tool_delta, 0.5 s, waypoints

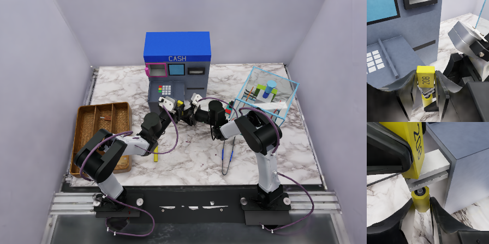R -22 897 547, -91 12 39, 39 3 92, 20. L -30 798 541, 54 -5 84, 84 -1 -54, 24. Camera 979, -1 87 49, 100 1 0

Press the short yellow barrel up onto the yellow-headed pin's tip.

R524499499501504497480 L500500500500500500495
